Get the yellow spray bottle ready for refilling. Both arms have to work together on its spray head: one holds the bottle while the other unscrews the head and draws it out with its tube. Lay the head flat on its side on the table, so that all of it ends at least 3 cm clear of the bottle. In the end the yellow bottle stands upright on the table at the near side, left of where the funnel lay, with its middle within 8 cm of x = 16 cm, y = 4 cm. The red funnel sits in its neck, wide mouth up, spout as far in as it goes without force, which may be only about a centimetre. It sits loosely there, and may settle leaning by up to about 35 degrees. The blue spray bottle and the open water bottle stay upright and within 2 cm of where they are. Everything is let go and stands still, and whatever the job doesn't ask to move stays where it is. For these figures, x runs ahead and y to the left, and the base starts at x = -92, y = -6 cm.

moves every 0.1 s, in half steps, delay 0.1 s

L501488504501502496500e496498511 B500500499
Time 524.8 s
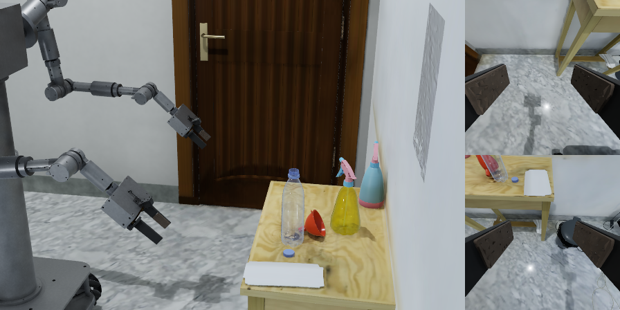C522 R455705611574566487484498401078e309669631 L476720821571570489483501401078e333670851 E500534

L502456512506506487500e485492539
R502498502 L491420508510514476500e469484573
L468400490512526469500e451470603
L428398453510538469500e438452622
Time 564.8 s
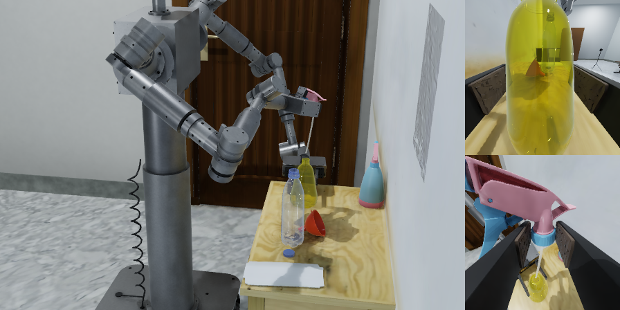C522 R567648710565530570573500432030e496638569 L561712710490499401401500510072e541642835 E500534

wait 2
R511508494496502501500e501502504
R543532478486508501500e506504511
R581562456474516501500e512504520
R609590430462522503500e520504529
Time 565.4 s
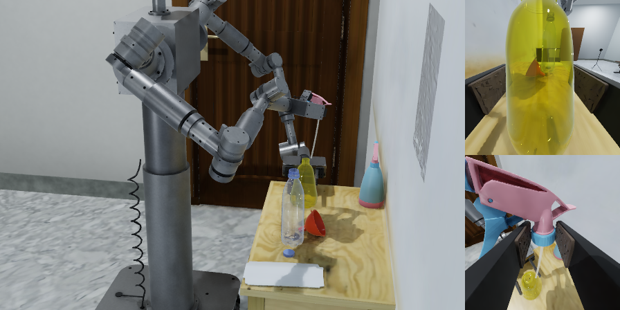C522 R576655705569537562569493428030e497638571 L561712710490499401401500510072e541642835 E500534

R618614406451524507500e523502534
R616630384441524513500e526502542
R602640364435524523500e529502547
R574640355434520529500e530502551
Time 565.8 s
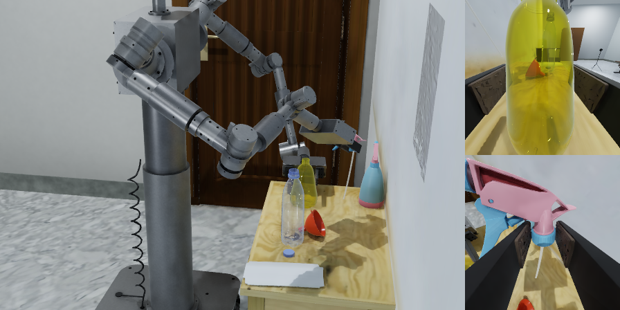C522 R601682679572564526557465426030e502639579 L561712710490499401401500510072e541642835 E500534

R545634351436514537500e526500550
R516624350439510544500e526500550
R487606360446508547500e524498548
R465586379454506547500e521498547
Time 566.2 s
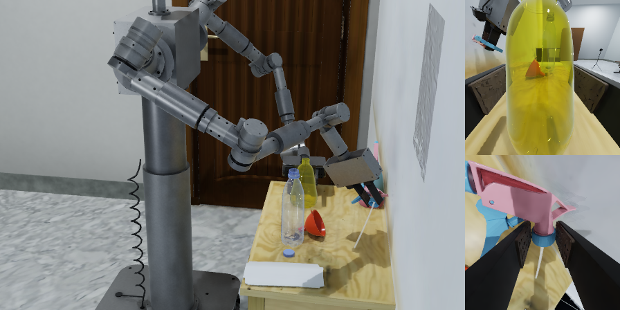C522 R605709647549586485566453441030e508639590 L561712710490499401401500510072e541642835 E500534

R454564399462504546500e516498542
R452544422471502540500e513496534
R459528445481502530500e508498523
R476514468489500516500e505498513
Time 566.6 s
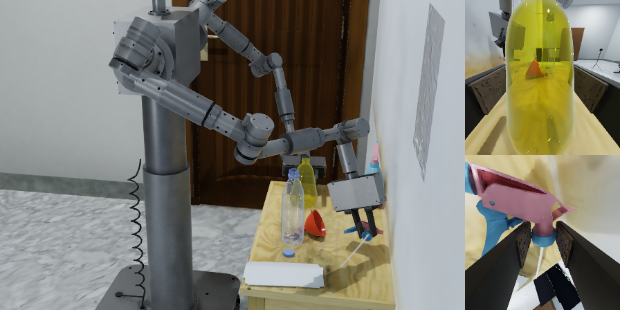C522 R596720628521591463578461450030e511638597 L561712710490499401401500510072e541642835 E500534

R490506490497500507500e501500504
hold
hold
hold
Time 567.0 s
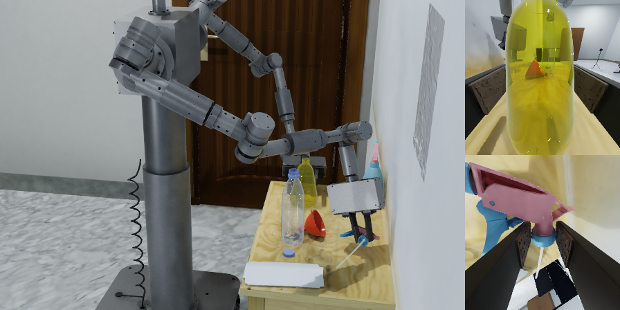C522 R595721627519591462579463451030e511638598 L561712710490499401401500510072e541642835 E500534

hold
R500512500 L500500500500500500514
R500524500 L500500500500500500506
R500526500
R500516500
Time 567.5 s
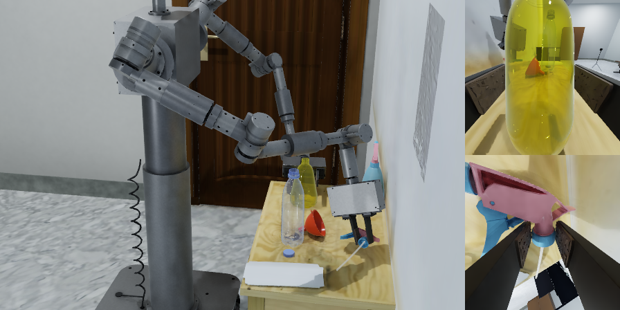C522 R595724628519591463579463450030e511640600 L561713710490500401401500510077e541642835 E500534

R500516500e487520519
R500524500e484524523
R498524500
R498518500
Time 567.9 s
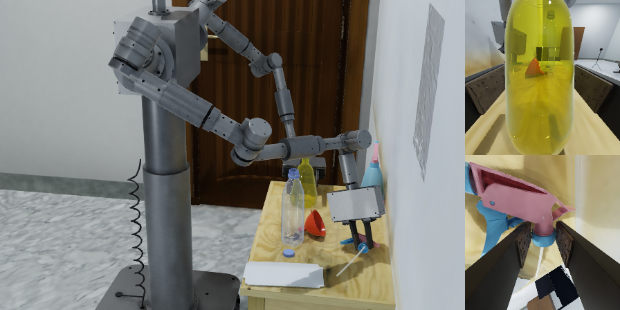C522 R595728628519591462579463451030e509642603 L561713710490500401401500510077e541642835 E500534

R500514500
R500508500498500500514
R500502500500500500511
hold
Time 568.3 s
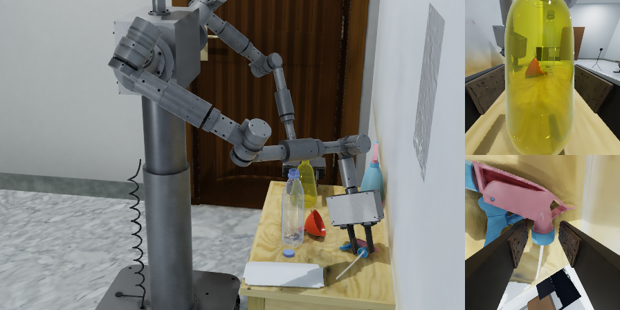C522 R595730627519590462579463451042e509643604 L561713710490500401401500510077e541642835 E500534

hold
hold
hold
R499488504 L501494504
R496476509 L501488506
